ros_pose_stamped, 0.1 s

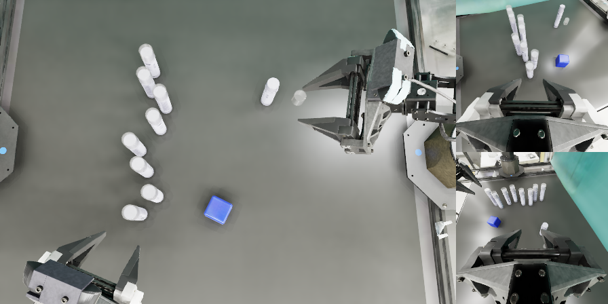R 58 -153 149, 15 84 -52, 98 -17 1, 48. L -170 150 104, 71 -29 -64, -36 -93 1, 51. Camera -137 -3 677, 21 -3 -98, 1 -100 4
right_pose: {position: {x: 0.0577, y: -0.1525, z: 0.1490}, orientation: {x: -0.668, y: -0.562, z: -0.375, w: 0.311}}
right_gripper: {position: 0.0484}
left_pose: {position: {x: -0.1702, y: 0.1497, z: 0.1035}, orientation: {x: 0.890, y: -0.165, z: 0.416, w: 0.085}}
left_gripper: {position: 0.0511}

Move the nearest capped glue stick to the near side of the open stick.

right_gripper: {position: 0.0497}
left_pose: {position: {x: -0.1593, y: 0.1505, z: 0.0903}, orientation: {x: 0.890, y: -0.160, z: 0.420, w: 0.072}}
left_gripper: {position: 0.0516}
